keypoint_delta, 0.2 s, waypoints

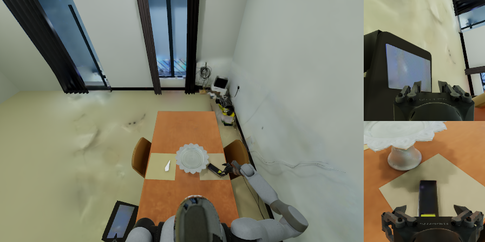R 329 1218 566, -50 76 41, 63 -1 78, 101. L -557 1463 105, -27 52 81, 10 -82 56, 38. Camera 1300, -1 72 70, 100 1 0

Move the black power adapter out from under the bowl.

R500501500496499496502499503 L500500500500496502499503497
